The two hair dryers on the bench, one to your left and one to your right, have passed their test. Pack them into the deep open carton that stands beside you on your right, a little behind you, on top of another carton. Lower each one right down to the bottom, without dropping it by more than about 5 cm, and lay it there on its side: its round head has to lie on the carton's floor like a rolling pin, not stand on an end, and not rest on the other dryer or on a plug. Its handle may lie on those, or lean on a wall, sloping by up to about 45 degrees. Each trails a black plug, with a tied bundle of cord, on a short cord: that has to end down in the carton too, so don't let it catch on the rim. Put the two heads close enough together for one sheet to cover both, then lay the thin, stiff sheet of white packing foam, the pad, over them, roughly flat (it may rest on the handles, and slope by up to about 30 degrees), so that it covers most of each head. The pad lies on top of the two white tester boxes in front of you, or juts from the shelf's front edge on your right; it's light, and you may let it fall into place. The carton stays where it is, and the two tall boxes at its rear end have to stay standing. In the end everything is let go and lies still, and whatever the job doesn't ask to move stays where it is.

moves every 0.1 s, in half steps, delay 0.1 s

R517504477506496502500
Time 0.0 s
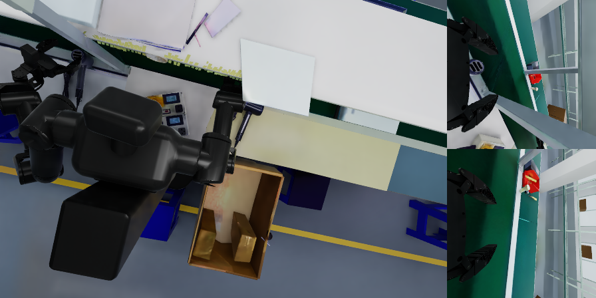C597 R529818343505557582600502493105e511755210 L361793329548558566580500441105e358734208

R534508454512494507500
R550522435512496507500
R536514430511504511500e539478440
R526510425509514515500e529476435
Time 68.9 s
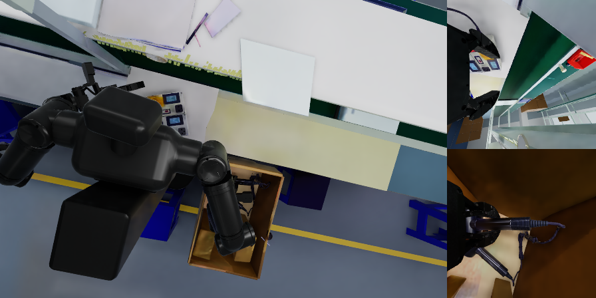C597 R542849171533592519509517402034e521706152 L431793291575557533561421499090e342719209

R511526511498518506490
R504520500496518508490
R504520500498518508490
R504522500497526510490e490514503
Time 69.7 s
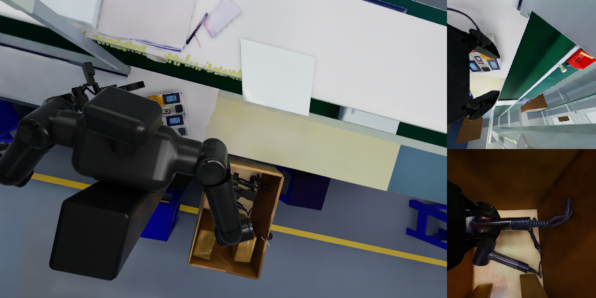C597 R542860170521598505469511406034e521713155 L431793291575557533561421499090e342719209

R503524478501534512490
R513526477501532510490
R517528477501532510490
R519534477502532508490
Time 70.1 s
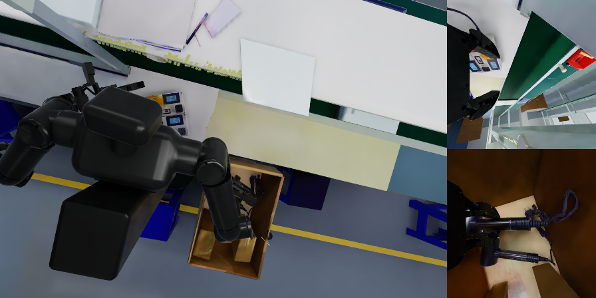C597 R543865165512599502446508417034e521717157 L431793291575557533561421499090e342719209

R519536481502528506490
R513530489502520504490
R512526495502514502490
R508524494502512502490
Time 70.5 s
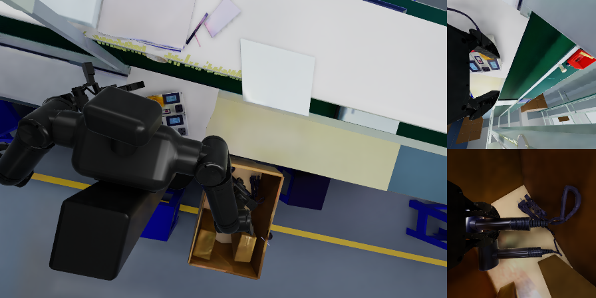C597 R545872161508600501431506428034e522723161 L431793291575557533561421499090e342719209

R508522496502510502490
R506518498502508502490
R504516498502506500490
R502514498502506500490
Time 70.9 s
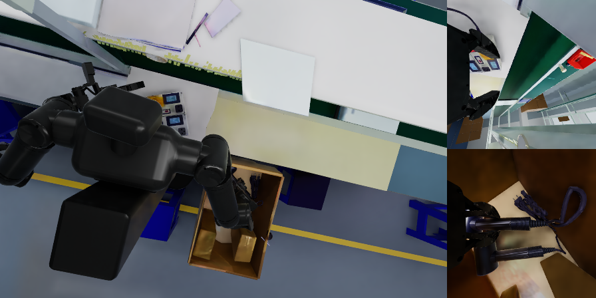C597 R547876160507600502427506432034e522728165 L431793291575557533561421499090e342719209

R502514498502506502490
R504514498502506502490
R504508498
R502504500
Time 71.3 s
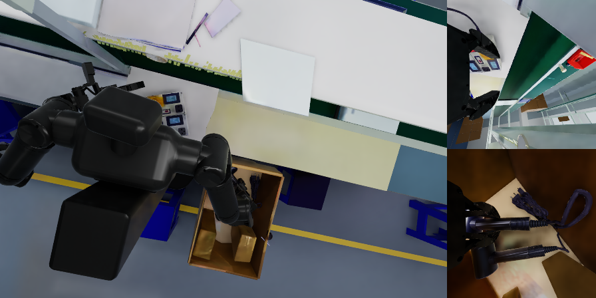C597 R547878160506600502424506436034e523731168 L431793291575557533561421499090e342719209

hold
hold
hold
R500506502
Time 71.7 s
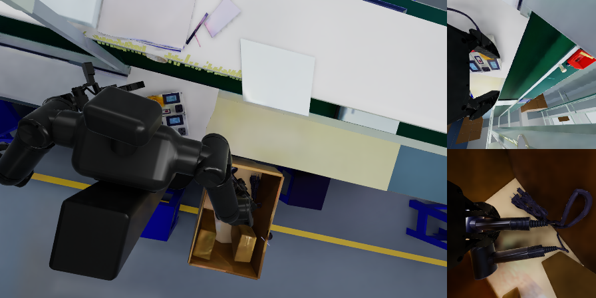C597 R547878159506600502424506436034e523732169 L431793291575557533561421499090e342719209

R500512502498500498490
R500514502
R498510502
R500510500498500498490
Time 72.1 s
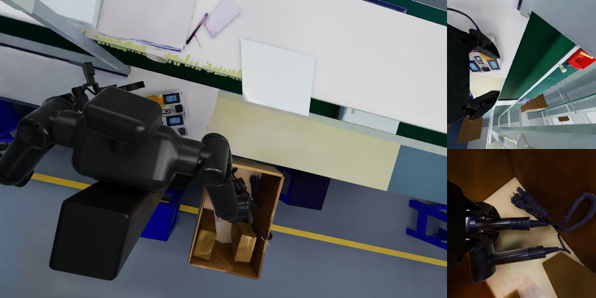C597 R547880160507600502424506436034e523734171 L431793291575557533561421499090e342719209

R500514500
R498516502
R500510502498500500490
R500500500500500500490
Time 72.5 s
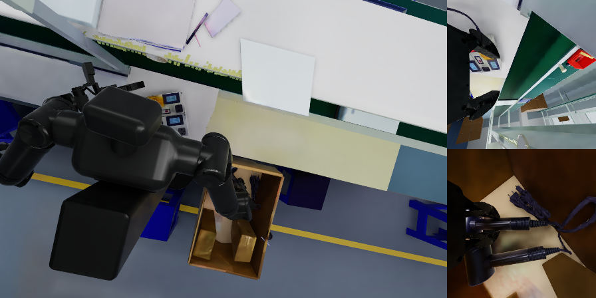C597 R548883159508600501423506436034e522737174 L431793291575557533561421499090e342719209

R500500500
hold
hold
R502500500498500500518
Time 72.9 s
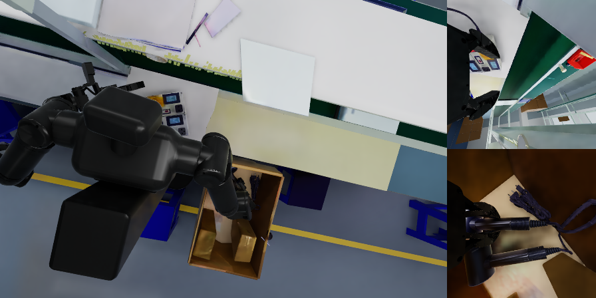C597 R547883159507600501423506436033e522737174 L431793291575557533561421499090e342719209

R502500500498500500518
R500500500500500500515
R500500502500500500506
hold
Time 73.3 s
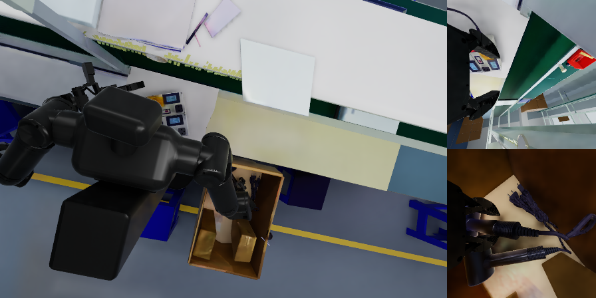C597 R548883159508600500423506436049e522737174 L431793291575557533561421499090e342719209

hold
hold
hold
hold
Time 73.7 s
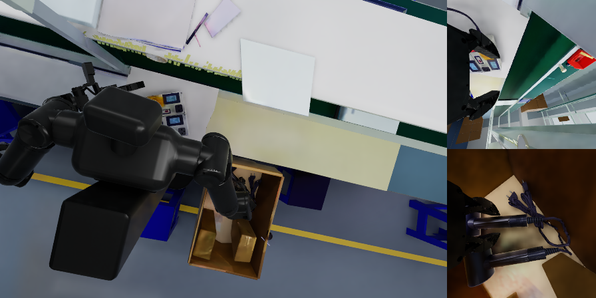C597 R548883159508600500423506436049e522735173 L431793291575557533561421499090e342719209

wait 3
R498460500
R496420500
R492392502509494511500
R487384511517488521500
R488382507517480517500
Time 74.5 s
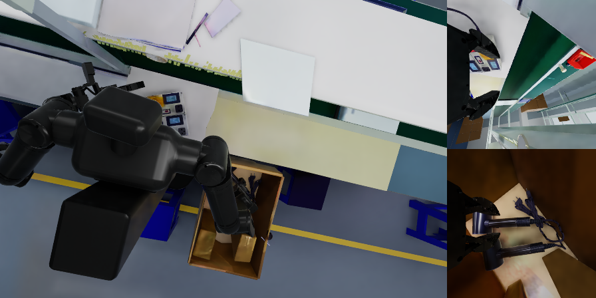C597 R546867161502600505425505434049e523720160 L431793291575557533561421499090e342719209

R480384505517476515500
R470388500515472511500e510398466
R474392499514466503500e501400474
R470410498510466499500
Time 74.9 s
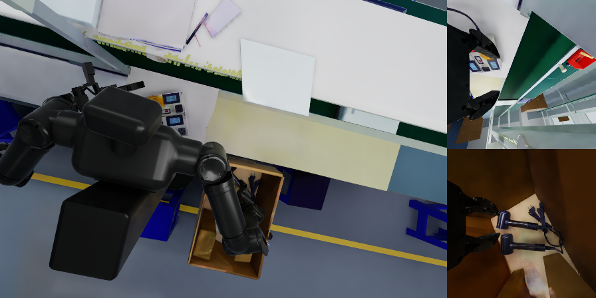C597 R541844164491598516438507421049e528699152 L431793291575557533561421499090e342719209

R470426494508464496500
R472444497506462494500
R472454495502464492500
R474466499500464492500
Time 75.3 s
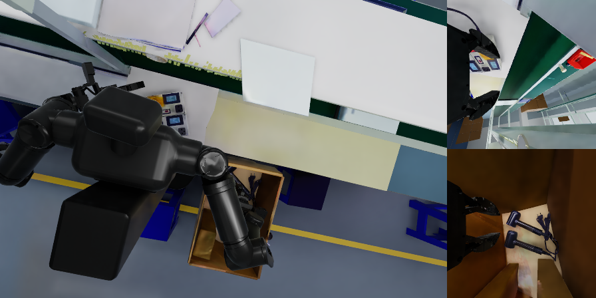C597 R536830163489598519463513408049e528684150 L431793291575557533561421499090e342719209

R472474497500464492500
R476484497499464490500
R474490493494466492500
R482494497496482496500
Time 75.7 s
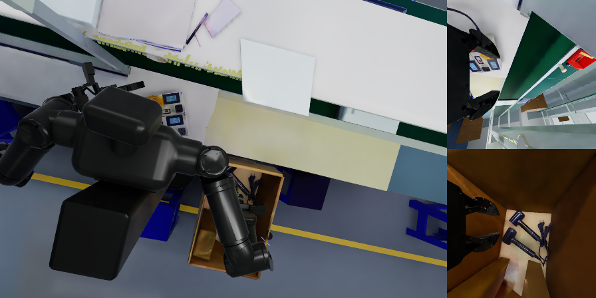C597 R532825162492599515491514401049e527677149 L431793291575557533561421499090e342719209

R484500499494482496500e486498495
R486506495490470491500
R490504503496482494500
R488506505494484496500
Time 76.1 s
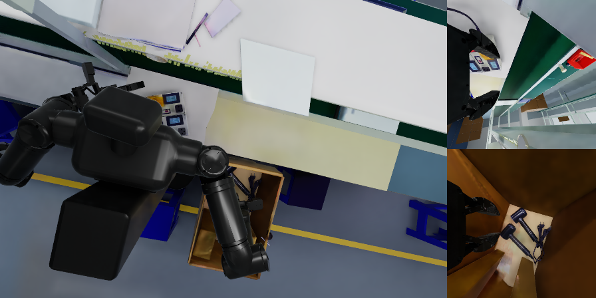C597 R529825161495600508509509401049e525676149 L431793291575557533561421499090e342719209

R488510499490474493500
R488510507494480496500
R492508504494486496500
R494508502494486496500
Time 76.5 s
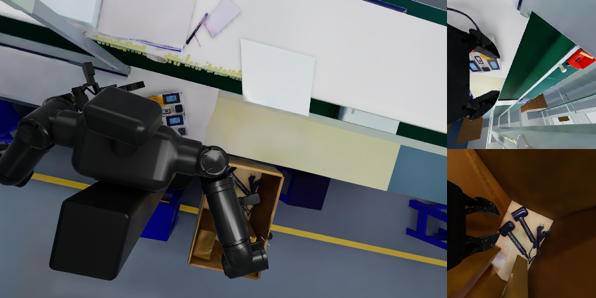C597 R528827160499600502523502403049e526677149 L431793291575557533561421499090e342719209

R492506504498492500500
R494502504
hold
hold
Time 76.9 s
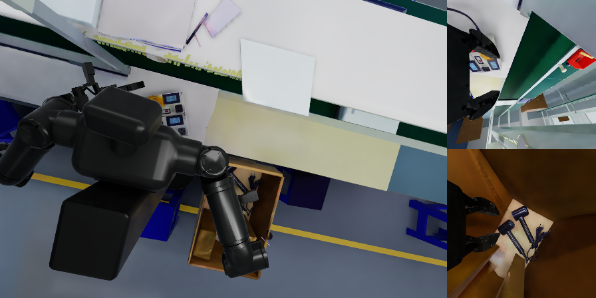C597 R527828161500600500528500404049e526678149 L431793291575557533561421499090e342719209

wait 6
R513478517501488488496
R526456531501474478500
R524446535501474476500
R524446533499474476500
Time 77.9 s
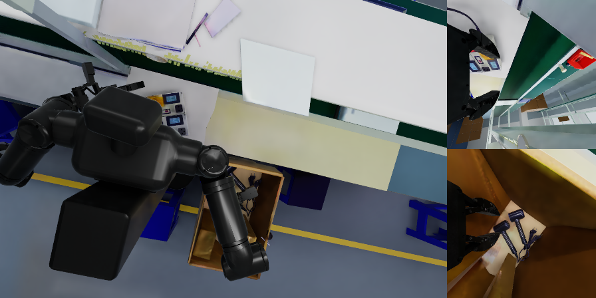C597 R531822165511599502540497408047e525674149 L431793291575557533561421499090e342719209

R524444533499474476500
R524444535499474476500
R524444533499474476500
R524446535501474476500
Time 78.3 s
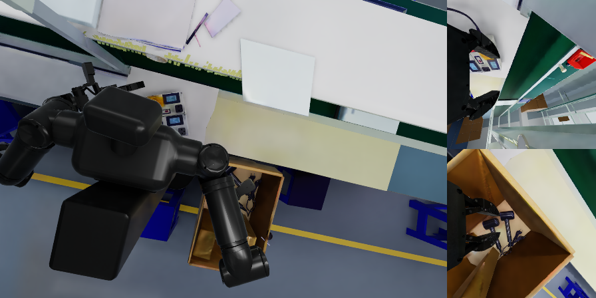C597 R537811173528596506557488419046e523666149 L431793291575557533561421499090e342719209

R524446533501476476500
R526446533499476478500
R526446535499476476500
R528446540501474474500e480474503
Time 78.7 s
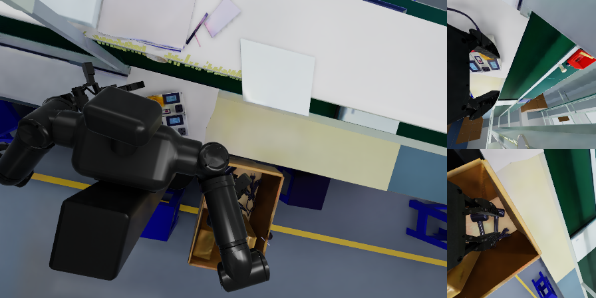C597 R542800182543590513569477432046e521660150 L431793291575557533561421499090e342719209

R526448537501476476500e480476503
R530448536499476476500
R530448542501474474500
R530448542501474474500
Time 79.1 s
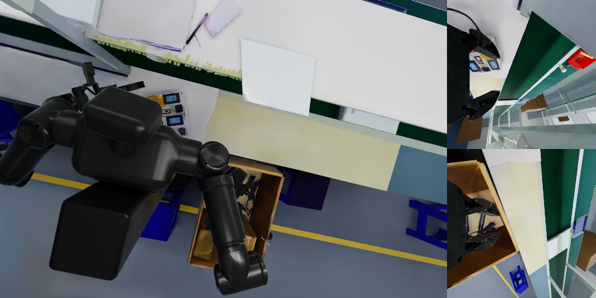C597 R547789190554580524576464446046e519656151 L431793291575557533561421499090e342719209

R528450542501476474500
R528448544503474474500
R528450544503474474500
R530450544501474474500
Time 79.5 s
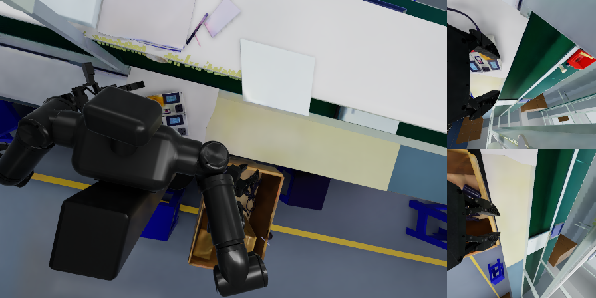C597 R553778200562569537578451461046e518653152 L431793291575557533561421499090e342719209

R528450546503474472500
R528448546503474472500
R526450543503474472500
R526448543503474472500
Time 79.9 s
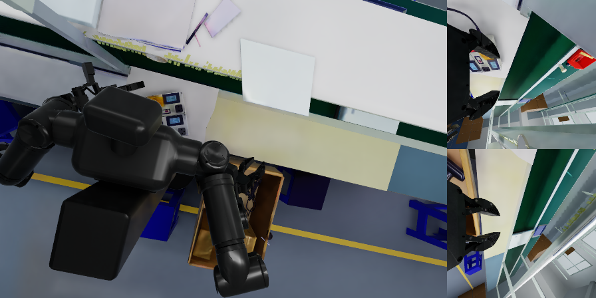C597 R557768210566555552573437475046e519651153 L431793291575557533561421499090e342719209

R526450543503474472500
R526448543503472472500
R526448543504474470500
R524448541504474470500
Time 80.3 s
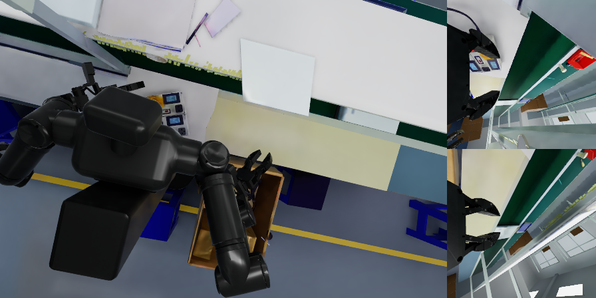C597 R562758220563540566563423487046e520650154 L431793291575557533561421499090e342719209

R522448543503474472500e516494507
R522448543504474470500e518492507
R520448543504472470500
R520448541503472472500
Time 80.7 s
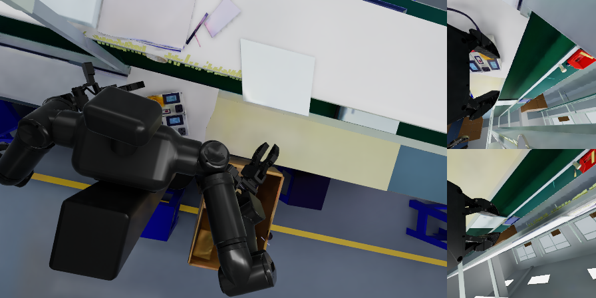C597 R566747229556526579547412495046e522649155 L431793291575557533561421499090e342719209

R518448543504474470500
R518448543504474470500
R518446543504474470500
R516446543504474470500
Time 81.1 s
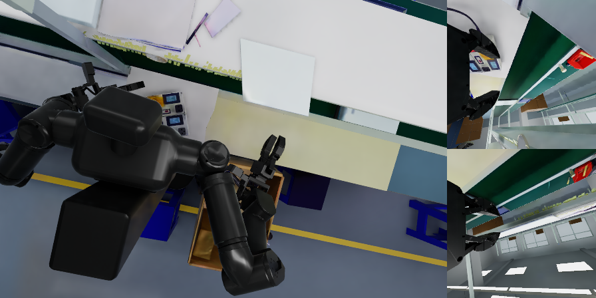C597 R569737238543513589528404501046e525649156 L431793291575557533561421499090e342719209

R514448543504474470500
R514448543506474470500
R512454537505478474500
R510460531503480478500
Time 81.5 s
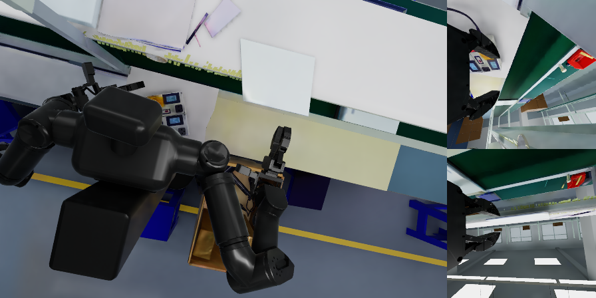C597 R571727247528503596508400501046e527648157 L431793291575557533561421499090e342719209

R507476516501488488500
R504492504e494506494
Re490508493
R502498500
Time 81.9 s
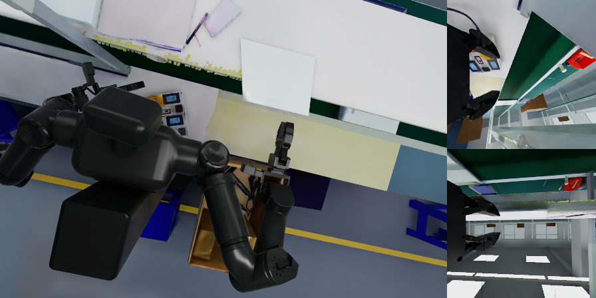C597 R572723250521501598501400501046e529649157 L431793291575557533561421499090e342719209

R502498500
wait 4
R502522506
R503546512502502498500
R503550524
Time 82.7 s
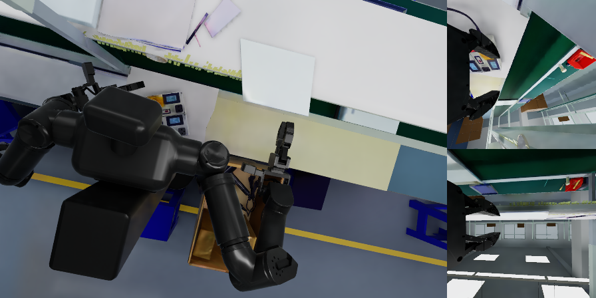C597 R573725251521501598500400501046e530652156 L431793291575557533561421499090e342719209

R502544530
R504532540
R508522544
R504508530
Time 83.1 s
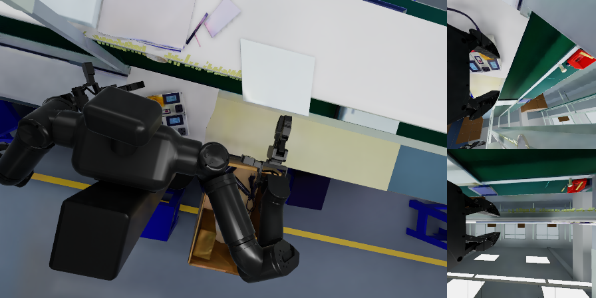C597 R574734257522500598499400501046e536661155 L431793291575557533561421499090e342719209

R501502526
R505500528
R502498530
R503498524e504518498
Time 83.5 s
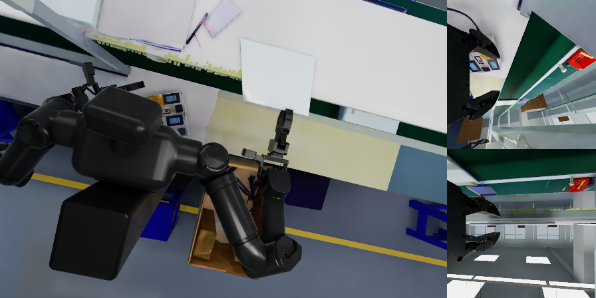C597 R575735263522500598500400500046e538664156 L431793291575557533561421499090e342719209

R501498520e500516496
R501496516
R503496516
R503498518
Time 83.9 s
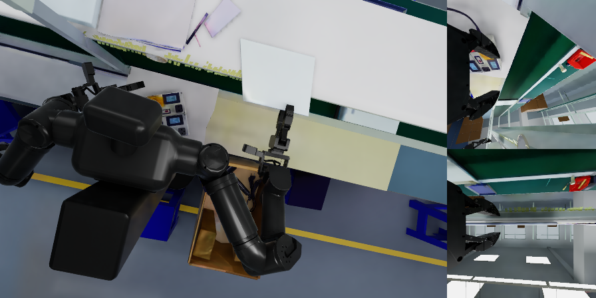C597 R576735266522500598500400500046e539666156 L431793291575557533561421499090e342719209

R501498518
R499498512
R498498506500500500460
R498500502500500500460
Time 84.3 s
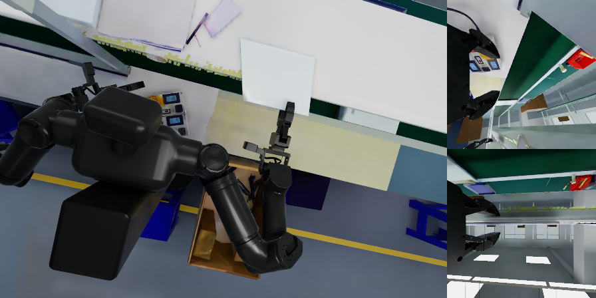C597 R576734268522500598500400500041e540668156 L431793291575557533561421499090e342719209

R500500502502500500465
R500500502500500500484
hold
hold
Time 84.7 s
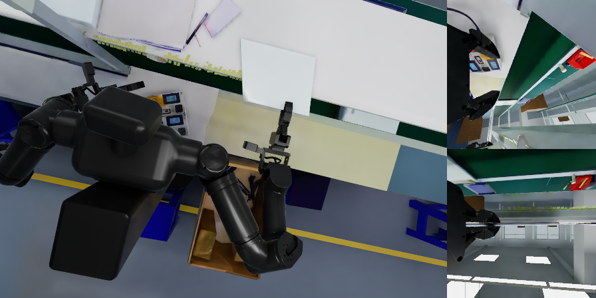C597 R576734269522500598500400500005e540668156 L431793291575557533561421499090e342719209

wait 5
R498490494
R497482488
R495466478
R494452470
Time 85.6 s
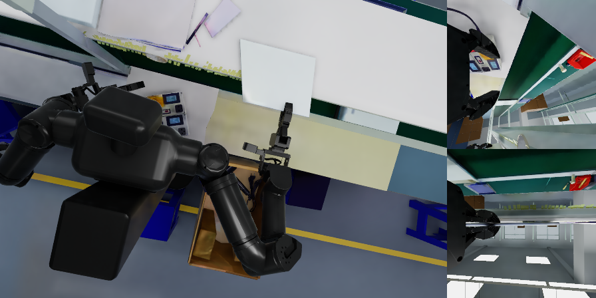C597 R575732267522500598500400500005e538665156 L431793291575557533561421499090e342719209

R501466450504504504496
R507484434508506508496
R512496429507508510496
R514498427505510512496
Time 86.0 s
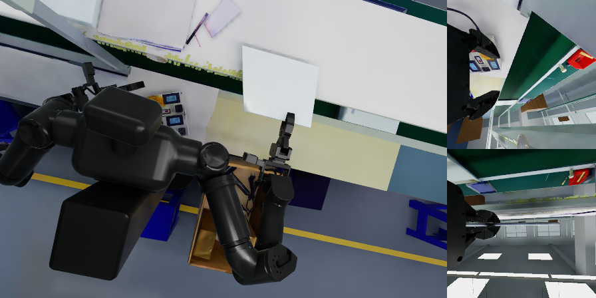C597 R575725257524497597504400496005e531658154 L431793291575557533561421499090e342719209

R512498425505510514496e466490492
R512498427505510512496e468494492
R514500427503512514496
R512506427501514516496
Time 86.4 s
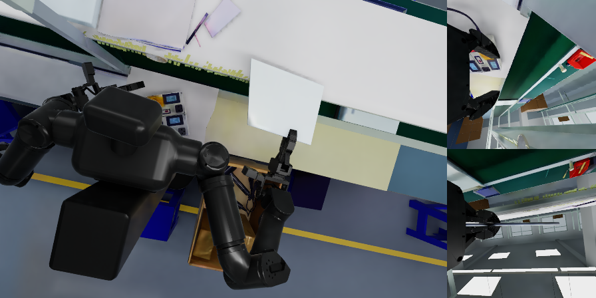C597 R577724242531495595513401491005e525656153 L431793291575557533561421499090e342719209

R512508427501514516496
R508516428497514518496
R508524426493514520496
R506524428493516520496
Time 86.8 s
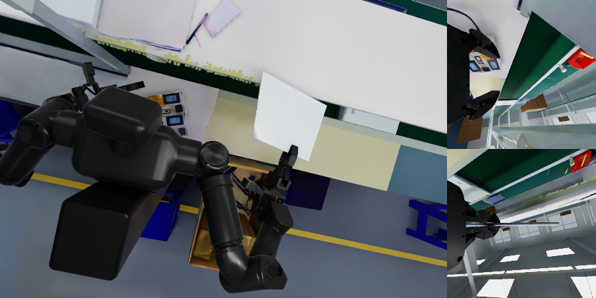C597 R579726228540500592525404489005e523652154 L431793291575557533561421499090e342719209

R504528430491518522496
R500532432489518523496
R498536432487518523496
R496536432485520523496
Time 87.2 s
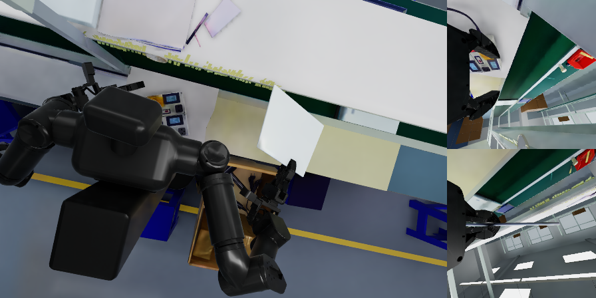C597 R580732214551513585538408491005e522647156 L431793291575557533561421499090e342719209

R490536433483522523496
R488534433483522523496
R483532435483522523496
R479532435481524523496
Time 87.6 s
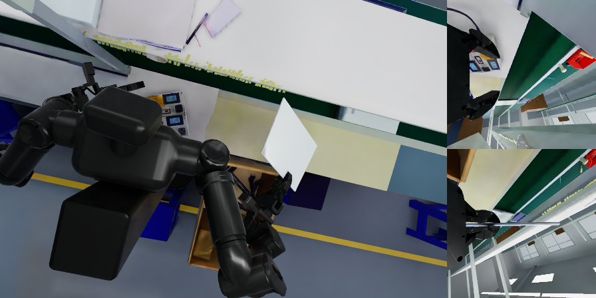C597 R579739200560531574552415494005e522641159 L431793291575557533561421499090e342719209

R475530435481526523496
R471526434481526521496
R469522436481526519496
R467520436481526519496e512466535
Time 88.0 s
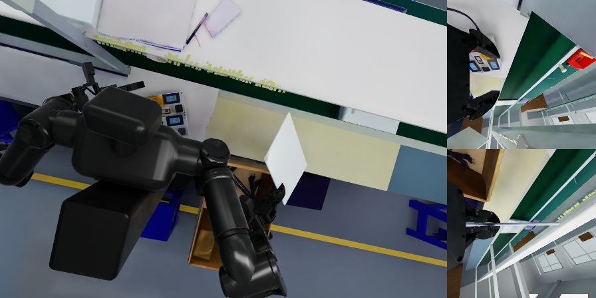C597 R574745187566550556563423494005e522634164 L431793291575557533561421499090e342719209

R463516436481528517496e514468535
R459516438481528517496
R455512440483528517496
R455508440483526515496
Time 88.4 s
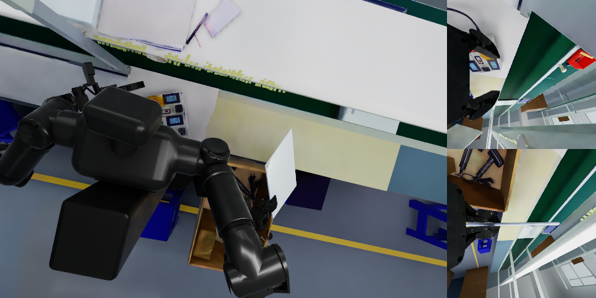C597 R568748174568564535571430490005e523628170 L431793291575557533561421499090e342719209

R455506440483526513496
R455504442485528513496
R453500441487528513496
R453500441487526511496
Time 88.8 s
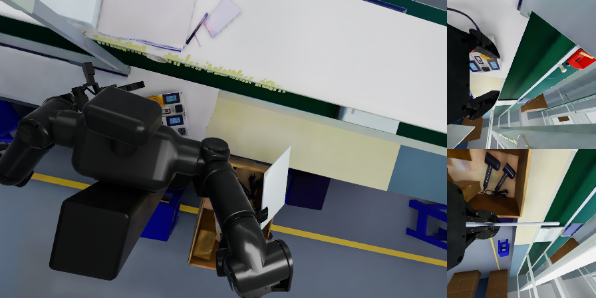C597 R559749162567573514574435483005e524624175 L431793291575557533561421499090e342719209

R451502443485526509496
R449502447488526507496
R444508453490526505496
R442514455490526503496
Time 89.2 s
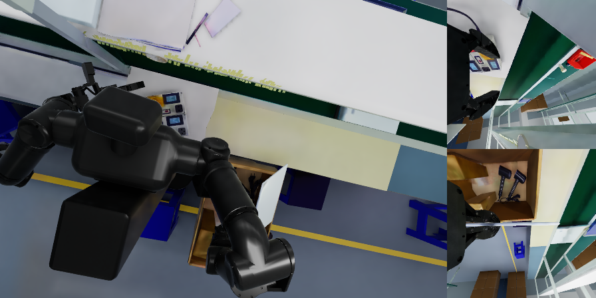C597 R549750150563577494574438475005e523622177 L431793291575557533561421499090e342719209

R446516463492524504496
R447530475494520502496
R449544485494518498496
R448550495496516498496e489542449
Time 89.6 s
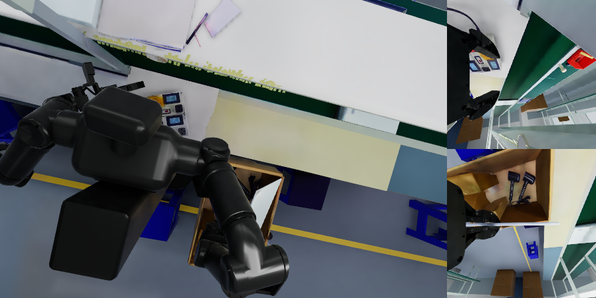C597 R538754142560577479571437468005e521625173 L431793291575557533561421499090e342719209

R458558504498512500496e495550450
R466568508500506504496
R473570513500504504496
R483570511498502504496
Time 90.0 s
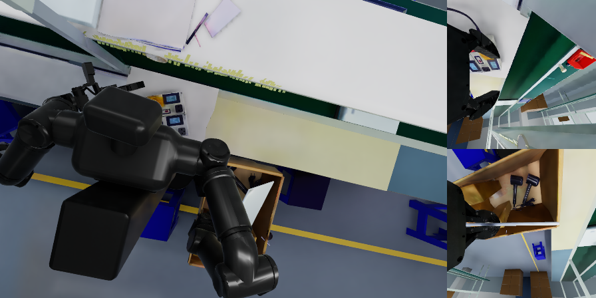C597 R530766142557577472569436465005e519635163 L431793291575557533561421499090e342719209

R493574512500500504496
R497574512500498506496
R504572508498498506496
R509572511498496506496
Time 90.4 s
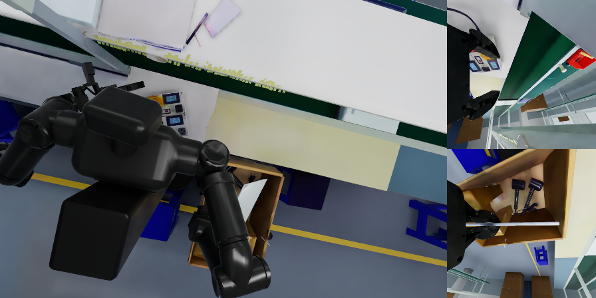C597 R528781143554579470571439466005e518648155 L431793291575557533561421499090e342719209

R515572511498496508496
R517572511497496510496
R521572511500494508496
R521572511500496508496
